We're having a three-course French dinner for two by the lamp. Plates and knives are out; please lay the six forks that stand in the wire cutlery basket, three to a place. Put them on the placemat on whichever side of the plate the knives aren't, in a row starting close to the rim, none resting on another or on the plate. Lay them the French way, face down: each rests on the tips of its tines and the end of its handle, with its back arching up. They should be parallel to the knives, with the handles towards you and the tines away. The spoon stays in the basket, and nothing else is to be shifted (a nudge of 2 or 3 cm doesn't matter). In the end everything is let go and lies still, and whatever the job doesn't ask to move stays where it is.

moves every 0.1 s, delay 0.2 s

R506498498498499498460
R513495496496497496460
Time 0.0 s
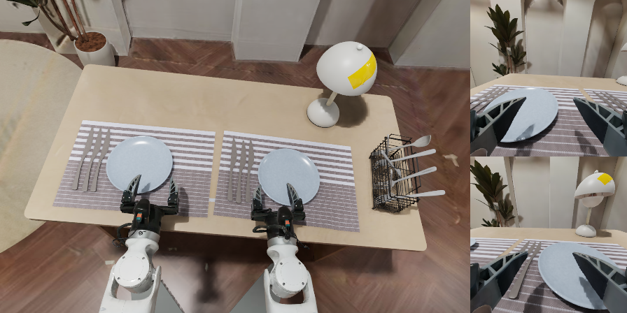C561 R547695334496514599600502504085e553670192 L462693337504512599600496497084e456671194

R524489493494495493460
R530486491492494490475
R533483490491493488488
R532482489491493488500
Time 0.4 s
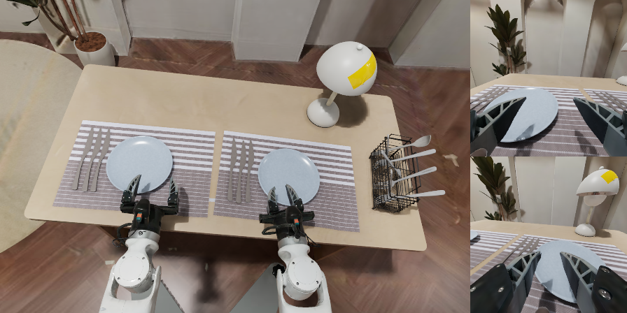C561 R556691331490527596599492512030e562669190 L462693337504512599600496497084e456671194

R532481490491493488500
R532482490491493489500
R533481491491493488500
R533482491491493488500
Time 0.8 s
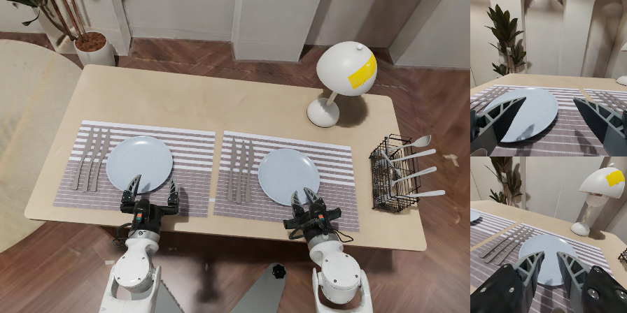C561 R566686326486541590595481524029e576665189 L462693337504512599600496497084e456671194

R532481493491493488500
R533483493491493488500
R533482494491492488500
R534483494491493488500
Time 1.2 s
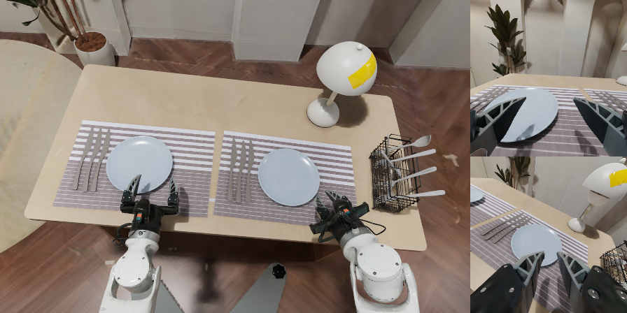C561 R581679322484558580587469540029e594655193 L462693337504512599600496497084e456671194

R535484495491493488500
R535485495490493488500
R536485496490494488500
R536485497490493488500
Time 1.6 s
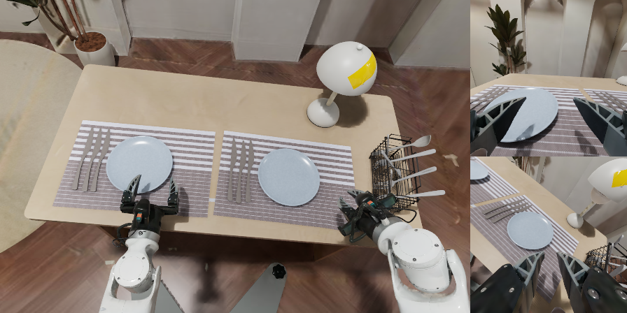C561 R594673319486572568576463554029e609641198 L462693337504512599600496497084e456671194

R536487498490493488500
R537487499490493488500
R537488499490493488500
R537488501490494488500
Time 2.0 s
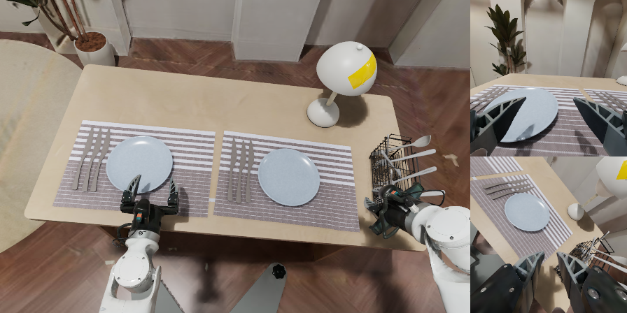C561 R606668317491582557564461566029e618627203 L462693337504512599600496497084e456671194

R536491502490494488500
R535492502490493488500
R533494503489493488500
R532494504489494488500
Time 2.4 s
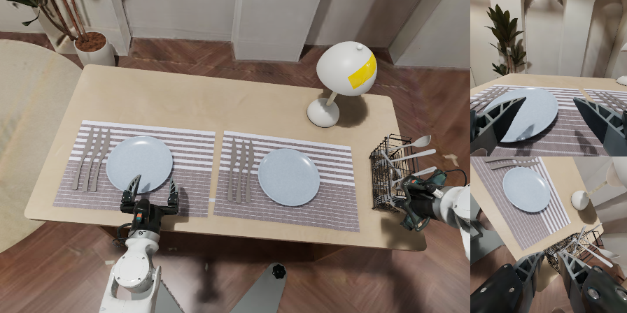C561 R620664317500590543550462578029e623610211 L462693337504512599600496497084e456671194

R531497503489494488500
R529500503489493488500
R526502503489493488500
R524502503489493488500
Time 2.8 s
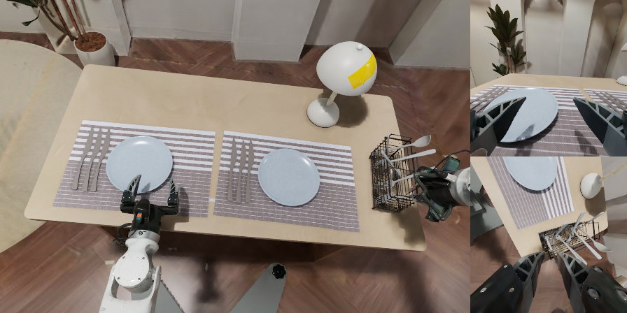C561 R632662319511595530536469588029e622592222 L462693337504512599600496497084e456671194

R521504503489493488500
R519505503489494489500
R516507502489493489500
R514506502489493488500
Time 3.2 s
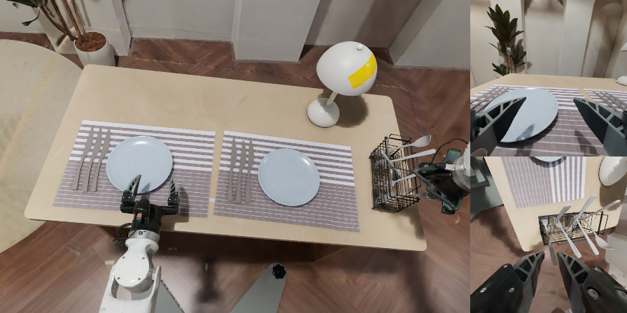C561 R641663321525596515520480596029e617581235 L462693337504512599600496497084e456671194

R512507502490494489500
R510507502492495491500
R507505500495497495500
R505505500498498498500
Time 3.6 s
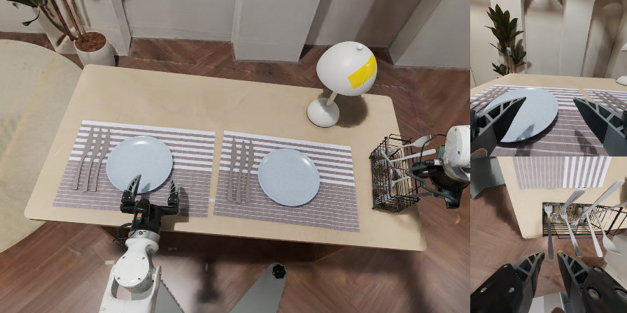C561 R645666322537593506510490599029e612579243 L462693337504512599600496497084e456671194

R505505500499499498500
R504505500
R504505501
R504505501
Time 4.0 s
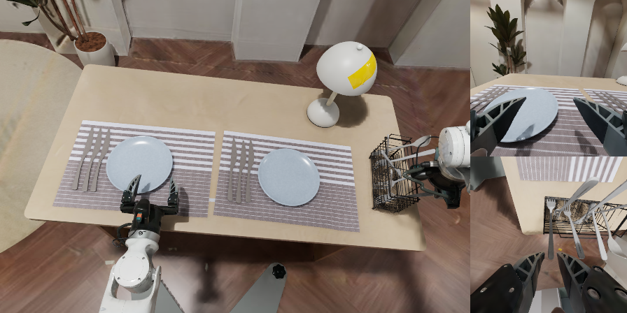C561 R646667321538592505508491599029e611579245 L462693337504512599600496497084e456671194

R502504501
hold
hold
hold
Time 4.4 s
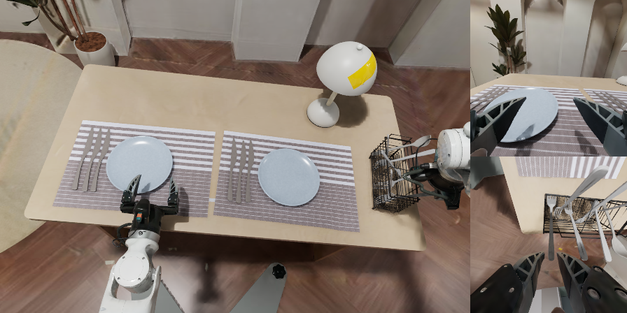C561 R648669322539592505508491599029e611580247 L462693337504512599600496497084e456671194

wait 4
R503506501
R505513502
R504510500
R504509500
R504509502
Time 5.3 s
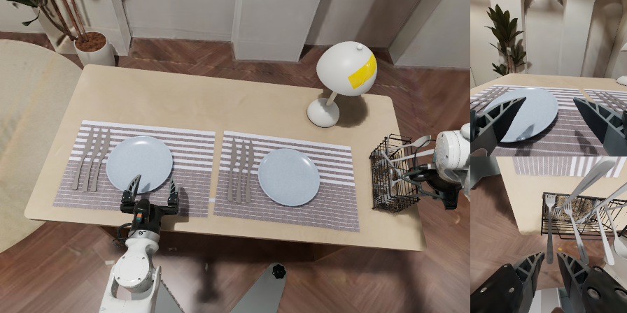C561 R649672322539592505508491599029e611582248 L462693337504512599600496497084e456671194

R504509500
R503507501
R503506501500500501500
R503507501
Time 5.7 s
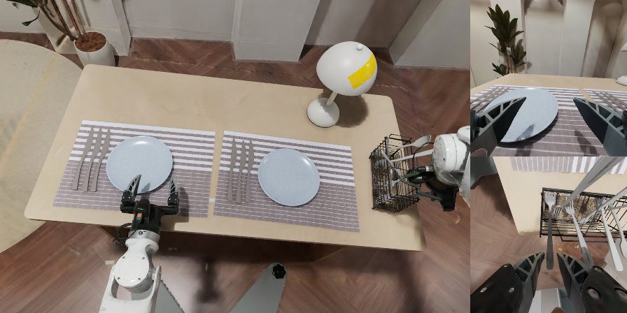C561 R650675323539592505508491599029e610583249 L462693337504512599600496497084e456671194

R502505500
R501504500
R502504501
R502504500500500500471
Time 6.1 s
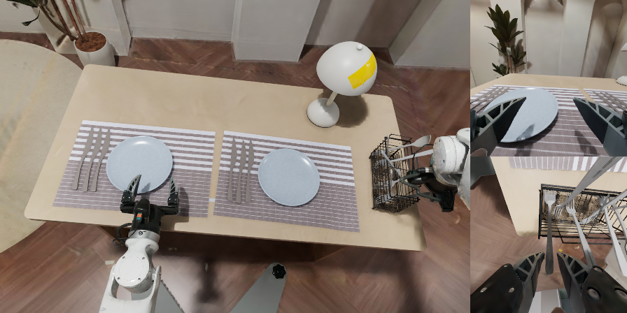C561 R651677323538592505508491599029e610584250 L462693337504512599600496497084e456671194

R501502499499500500471
R500501500499500500484
R500500500500500500489
R500500499500500500489
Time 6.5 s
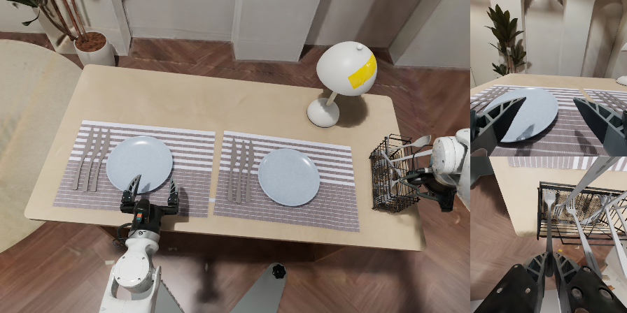C561 R652678323538592505508492599011e610585251 L462693337504512599600496497084e456671194

R500500499500500500489
hold
hold
R504494498
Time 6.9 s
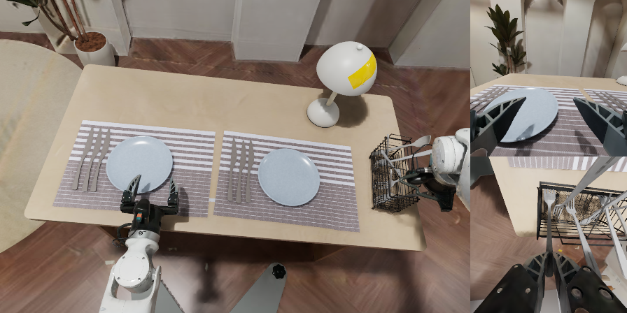C561 R651678323538592505508491599011e610585250 L462693337504512599600496497084e456671194

R508487498
R510475500
R512467501
R511463503
R509463503
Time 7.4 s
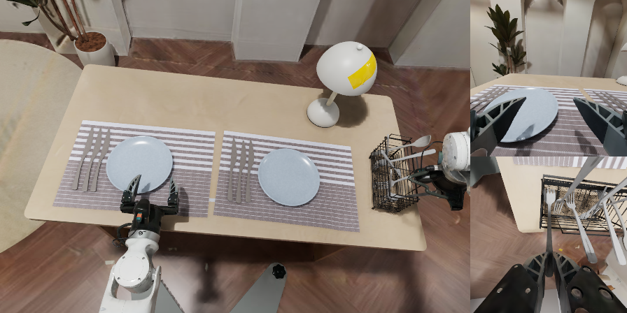C561 R655668322538593504508492599011e610582248 L462693337504512599600496497084e456671194

R508462503
R507462504
R508462504
R507462503
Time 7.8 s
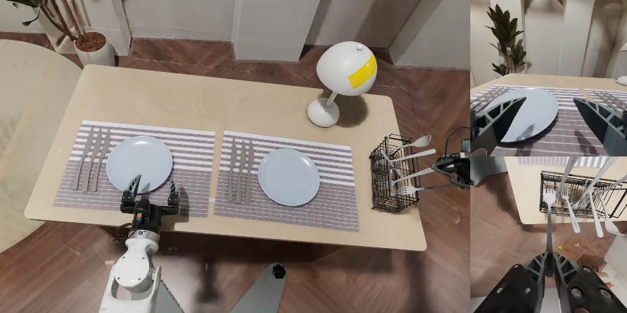C561 R658655323538593504508492599011e610578247 L462693337504512599600496497084e456671194

R496468495503503501490
R486473487504505502490
R477486481505507504490
R472495481507510505490
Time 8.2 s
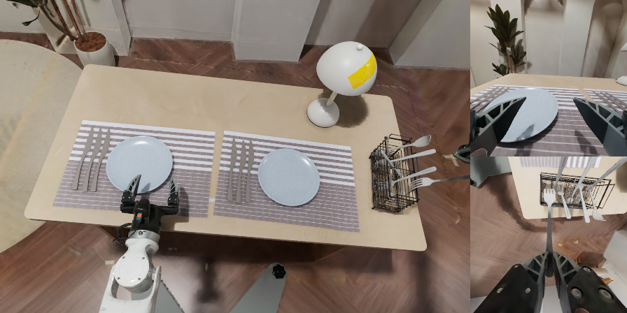C561 R656642319537593505514489598011e611574240 L462693337504512599600496497084e456671194

R468503483507510506490e508493473
R467507487506510506490e505493478
R470511488506511505490
R468515491507510506490
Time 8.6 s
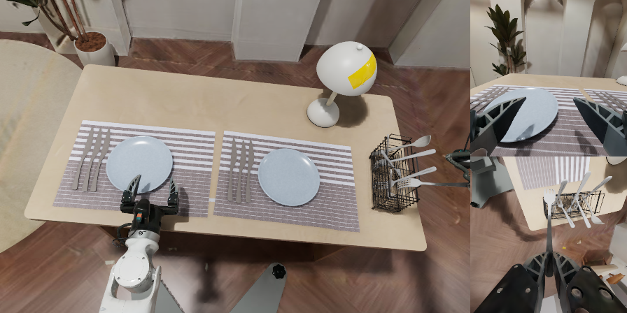C561 R643644313531595509532481593011e615574230 L462693337504512599600496497084e456671194

R468518494506510506490
R468519496506510505490e505507492
R469521498506510505490e505509494
R471522499506510506490
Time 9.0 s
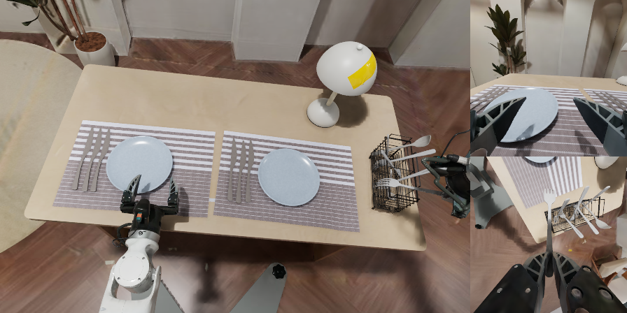C561 R631652311526596514548475584011e618577225 L462693337504512599600496497084e456671194

R472524502506511506490
R472524503506511506490
R473526504506510506490
R473527505506510505490
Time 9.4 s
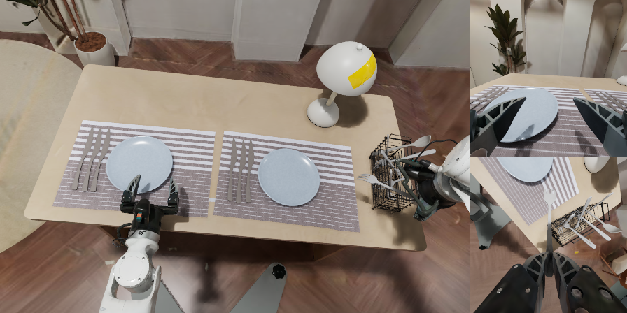C561 R620661312521596519563472572011e620582225 L462693337504512599600496497084e456671194

R474528506506511505490
R477527506505510505490
R481528506505511504490
R479529506505511505490
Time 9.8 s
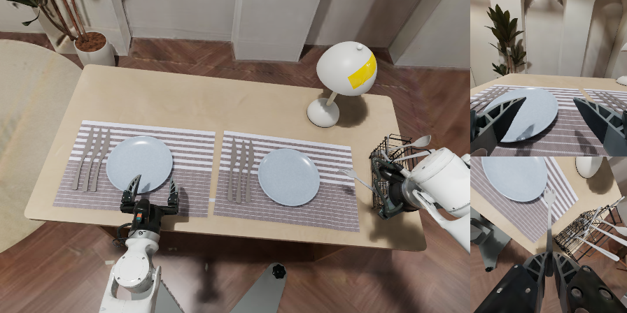C561 R611670316518595525575471559011e620586227 L462693337504512599600496497084e456671194

R480528507505511505490
R480528508506511506490e495501516
R482527508506510505490e493495519
R486526507505510504490
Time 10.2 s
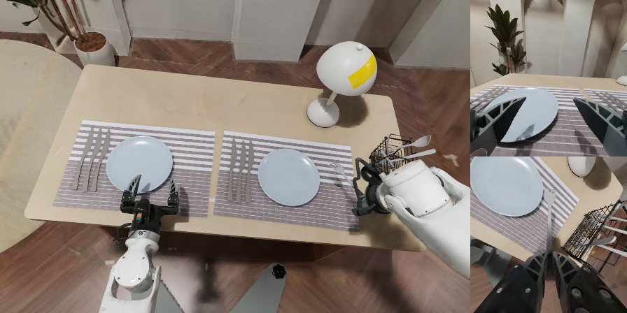C561 R603681320515594532586472542011e619589232 L462693337504512599600496497084e456671194

R487525506505511504490
R489523507505511505490
R490521507505511505490
R492519507506511505490
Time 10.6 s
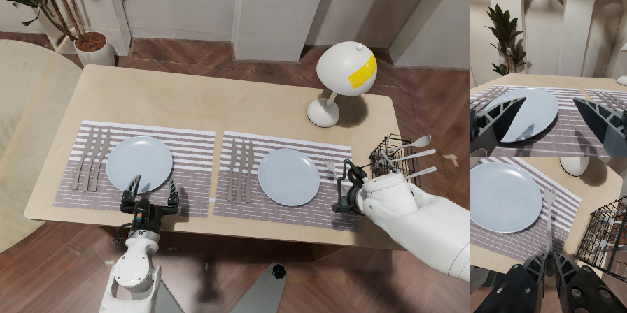C561 R597692324514591538594476523011e617590239 L462693337504512599600496497084e456671194

R492517506506511505490
R493517504506511505490
R494515504506511505490
R495514503505511505490
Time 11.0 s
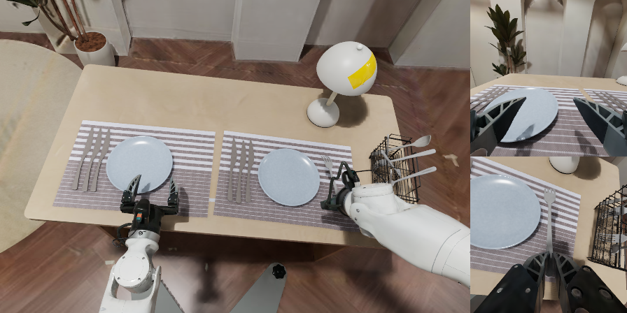C561 R594698326514589544598481507011e616592243 L462693337504512599600496497084e456671194

R496512504505510504490e493500512
R497510503504508503490e492498513
R500506501502505501490
R500505501
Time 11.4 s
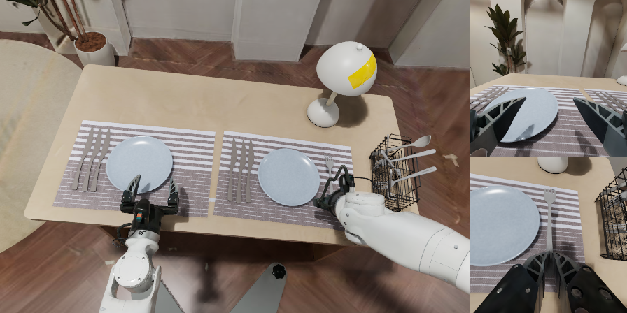C561 R592703328515586549599488491011e614594247 L462693337504512599600496497084e456671194

R499507502501501501490
R498506502e493495510
R499506501e491493512
R501505502
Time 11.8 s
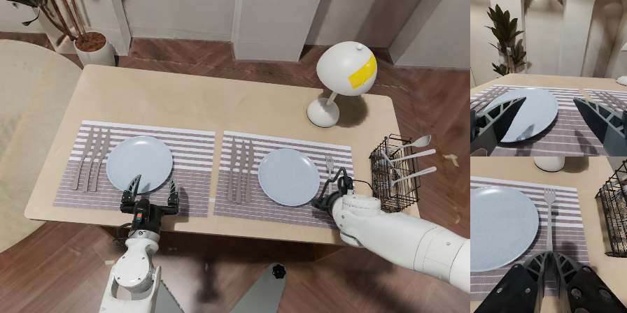C561 R592706328515586549599489488011e613594250 L462693337504512599600496497084e456671194

R501504502
R500502501
hold
hold
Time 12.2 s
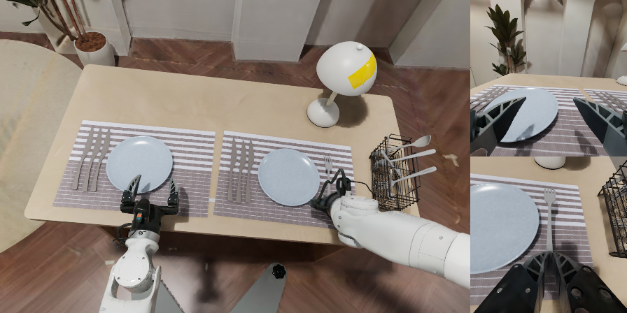C561 R592707328516586549599489489011e611593252 L462693337504512599600496497084e456671194

hold
R500504501
R500508501
R500508499
R500507499501500499490e492497510
R500507500e490496511
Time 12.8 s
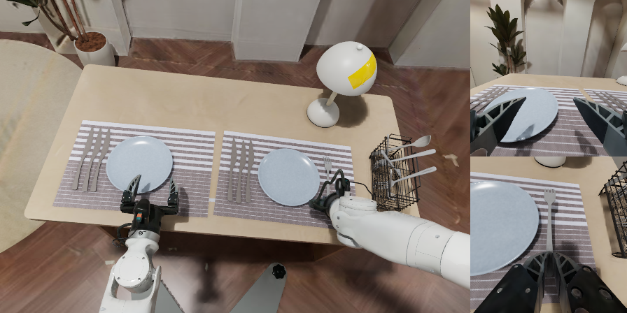C561 R592709328516585550599489488011e610593254 L462693337504512599600496497084e456671194

R502506499
R502505500
R501506500
R500504500500500500514e493496507
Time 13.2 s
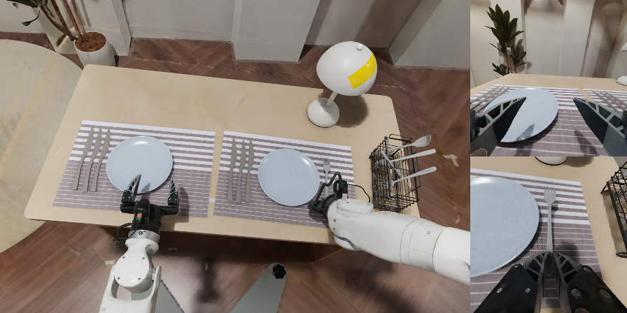C561 R592711329516585550599488488011e608593256 L462693337504512599600496497084e456671194

R500501500501500500510e492493507
R502499500500500500507
hold
hold
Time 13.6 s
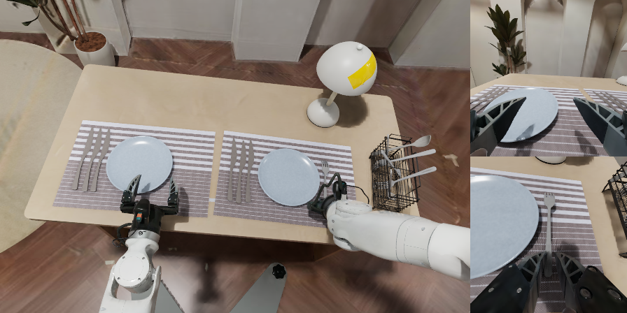C561 R592712329516585551599489488021e606592258 L462693337504512599600496497084e456671194

hold
hold
R500493498500500500507
R500485496500500500507
R500474494501500500505
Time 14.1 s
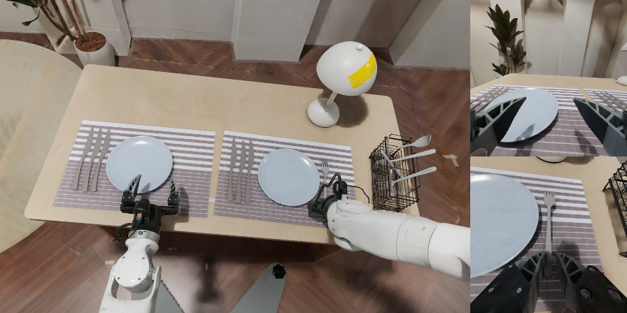C561 R592711328516585550599489488025e607590256 L462693337504512599600496497084e456671194

R502467494
R507465496505501502500
R512466499508501504500
R518469497509502505500
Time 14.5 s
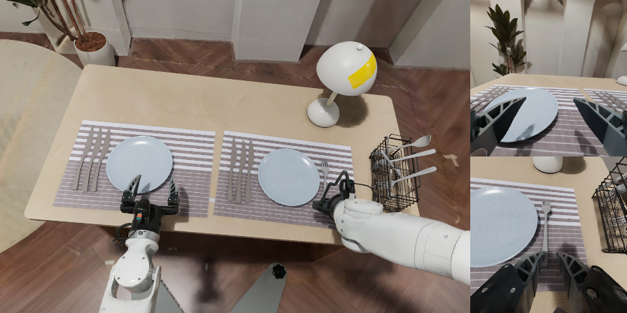C561 R594700326516583553599489488027e611586248 L462693337504512599600496497084e456671194

R519468499510502505500
R521471499509502505500
R521471501509502505500
R524472502510503504500
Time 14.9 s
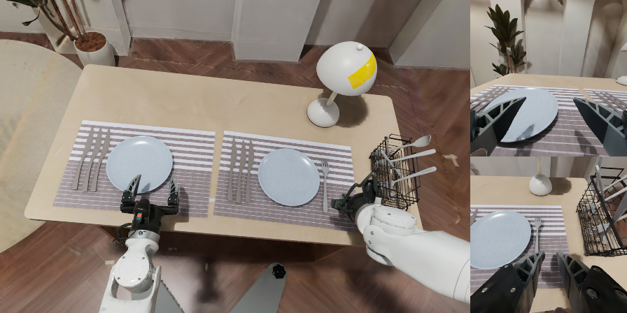C561 R603686325512576564599498484028e619585230 L462693337504512599600496497084e456671194

R524472502510502504500e502488475
R527474502510502504500e497479484
R531475502509503504500
R533479501508503504500
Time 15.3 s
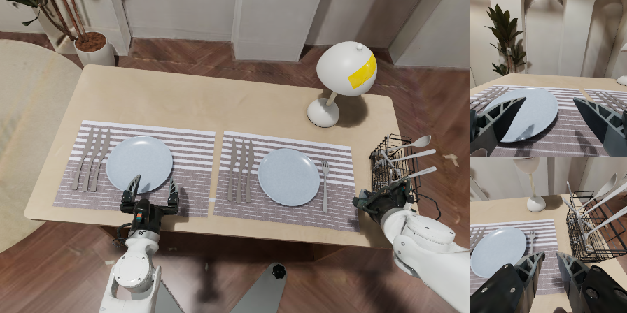C561 R613676326509566574598507482028e620582219 L462693337504512599600496497084e456671194

R533480502509502503500
R533483502509502503500
R533485502509503503500
R533488503509503503500
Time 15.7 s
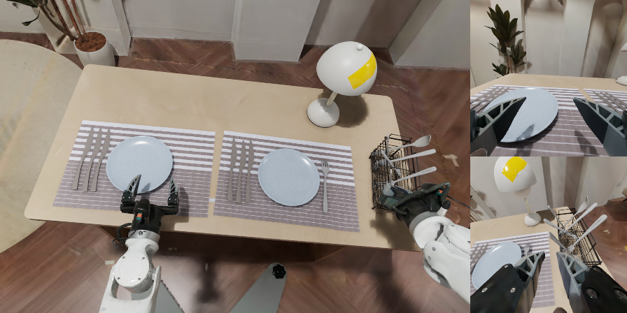C561 R623669326508558581597514481028e619577216 L462693337504512599600496497084e456671194

R532490504509502504500
R530494504509502504500
R528496504509503504500
R524500505509503504500
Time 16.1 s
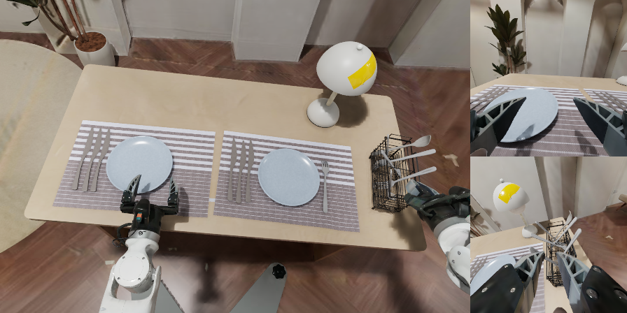C561 R636664328507546588596521481028e620580214 L462693337504512599600496497084e456671194

R522501506509502504500
R519503506509502505500
R518504506509502504500
R514506506509502504500
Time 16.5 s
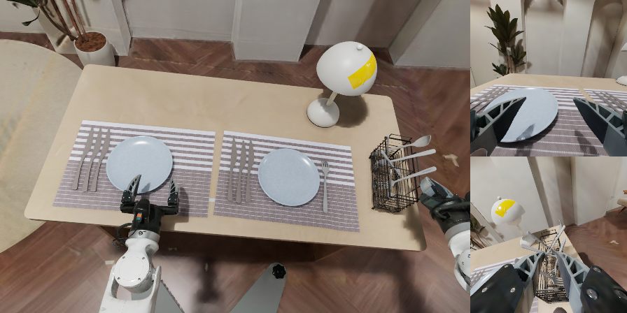C561 R645664330508535593594530481028e622588214 L462693337504512599600496497084e456671194

R513506506509502504500
R509506507508502504500
R507505507507502503500
R504502504505501502500
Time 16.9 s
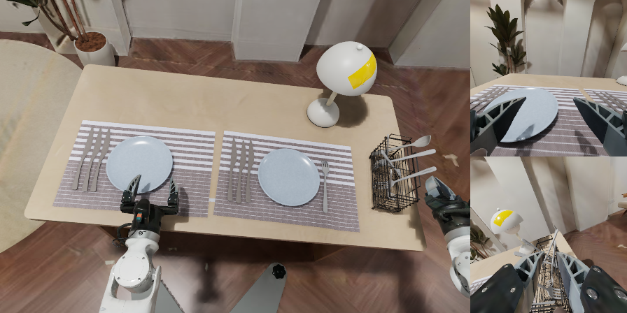C561 R650667332509522597591537483028e624599214 L462693337504512599600496497084e456671194

R503502504
R503503505
R502503504
R502503504
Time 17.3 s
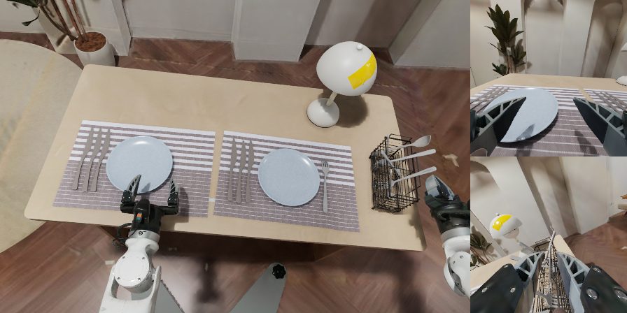C561 R651669334509520598591539484028e624605214 L462693337504512599600496497084e456671194

R501504505
R500503504
hold
hold
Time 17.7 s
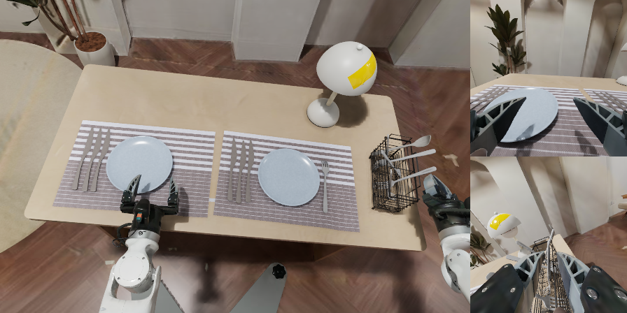C561 R651670335509520598591539484028e623607214 L462693337504512599600496497084e456671194

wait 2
R500500505501500500500
R501500509
R501499510
R501498509
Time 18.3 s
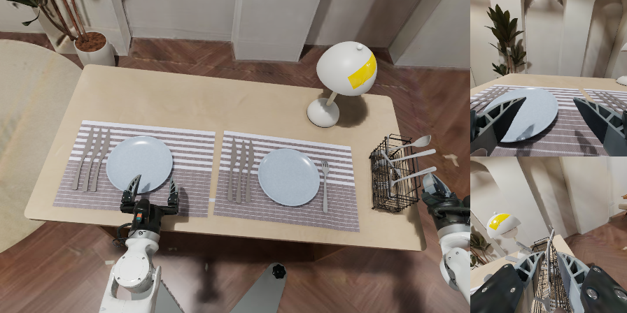C561 R651671337509519598591539484028e623610215 L462693337504512599600496497084e456671194

R501499508501501499500
R501499507
R500499507
R500499506
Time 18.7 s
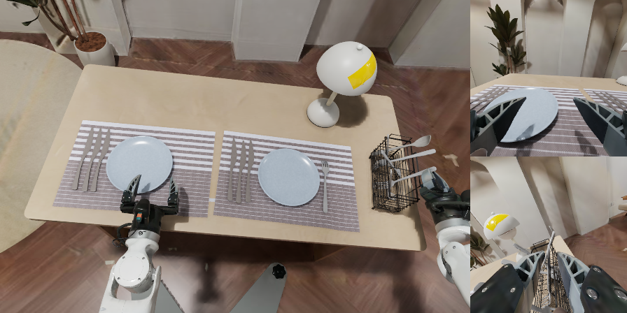C561 R652670340510518598591538484028e623614216 L462693337504512599600496497084e456671194

R500500504500500500472
R501500502500500500472
R501499501500500500485
hold
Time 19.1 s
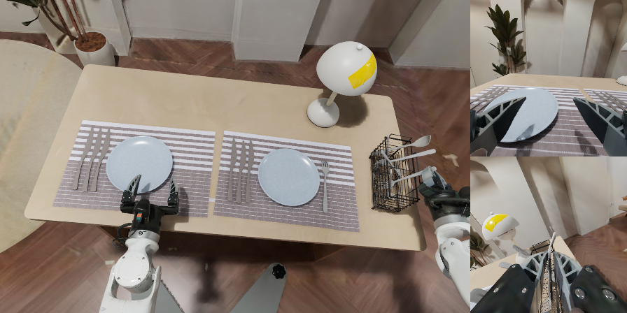C561 R652670342510518598591538484004e622615216 L462693337504512599600496497084e456671194

hold
hold
R503492499 L504497500500501499460
R505485499 L508494500500502498460
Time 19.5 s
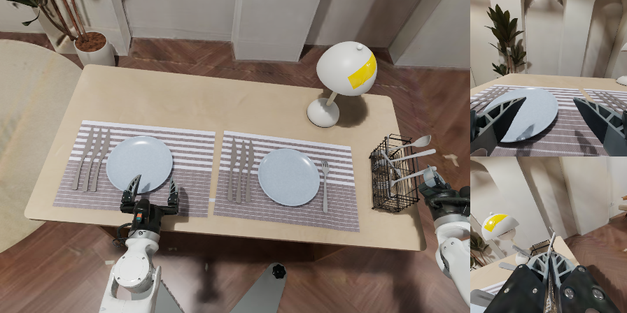C561 R652670342510518598591538484004e623614216 L462693337504512599600496497084e456671194

R507473499 L512491500501504497460
R507467498 L514491500501505496477
R507463498 L516489500501505495489
R505465498 L518487499501506495500
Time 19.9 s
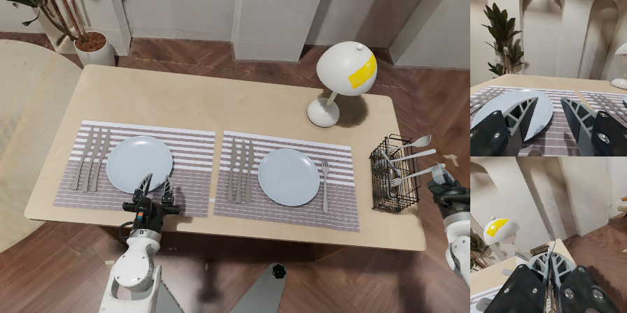C561 R655661341510518598591538483004e623608215 L466690337509511599599492492031e456671194

R505465498 L519486499501507495500
R505465498 L518487499501507495500
R505468498 L519487499501507494500
R504470498 L519487500501507494500
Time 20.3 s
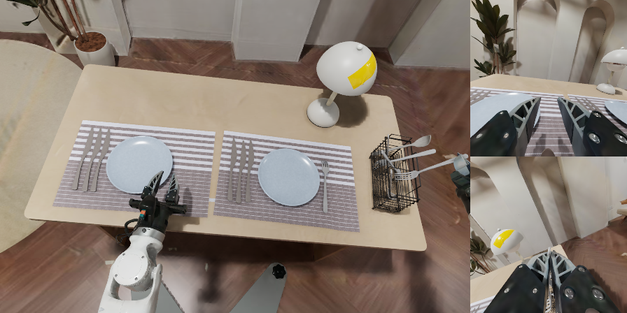C561 R658645340510518598591538483004e623595213 L475685336520509598597483481029e456671194

R500476498500497498497 L520487500502507494500
R496481499500494496497 L520487500502506495500
R492487499498489493497 L520487500501506495500
R489487499498485490497 L521487500501507494500
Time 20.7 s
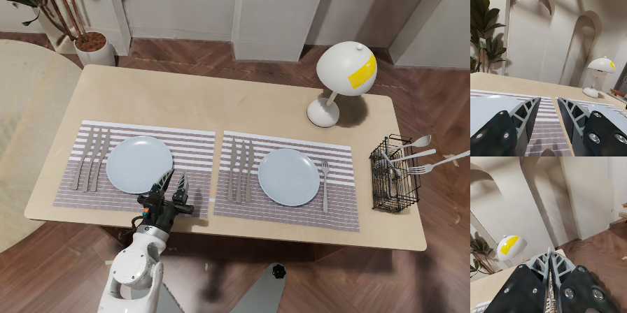C561 R658637340506519598593536487004e623589213 L481681336529506596594477473029e456671195

R488489498499485489497 L521487501502507494500
R487492498499485490497 L521489501502507494500
R485495499498484490497 L522490501501507494500
R485495499499484490497 L521491501501507494500
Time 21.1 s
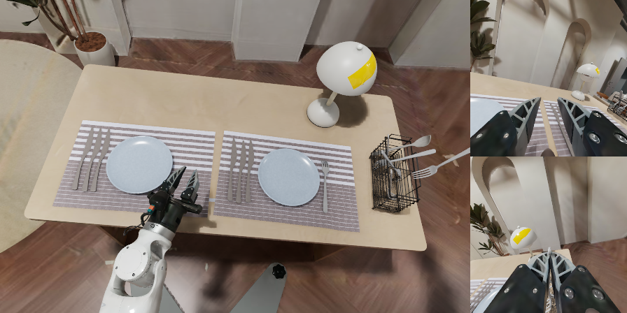C561 R650632339484524596597519512004e623591214 L491675335539500592587468463029e456672197

R485495500499484490497 L522490501502507494500
R485496500499485490497 L522491501501507494500
R485494500501485490497 L522491500501507494500
R484494500501485491497 L521491501501507495500
